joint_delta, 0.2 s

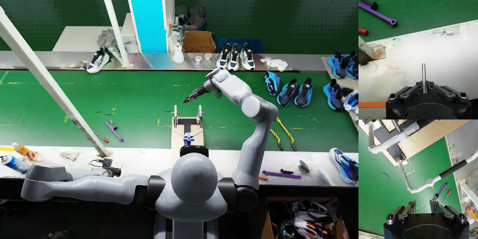R joints -118 -77 61 63 -61 25 53, 608 29 307, 1 67 -74, -88 36 32, 29. L joints 51 35 46 -130 -87 -6 -6, 227 439 73, 45 -6 -89, -19 -98 -3, 8. Camera -192 33 1330, 54 2 -84, 3 -100 -1

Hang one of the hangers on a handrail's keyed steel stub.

R500500500500500500500499 L500500501498501499500492
